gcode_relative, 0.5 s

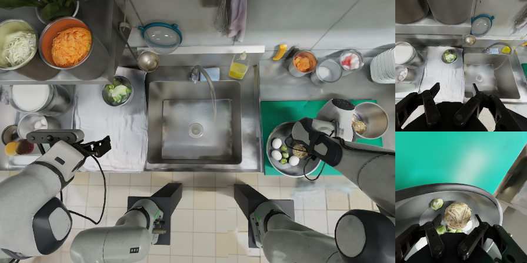R 319 -451 69, -45 0 -89, -77 -50 39, 88. L 350 367 410, 50 -1 -87, 0 -100 1, 88. Camera 299 0 1018, 12 5 -99, 1 -100 -5

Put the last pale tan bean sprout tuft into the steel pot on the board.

T1 G91 G1 X-0.3 Y-0.5 Z0.3 A0.0 B-0.1 C-0.1 S55.5
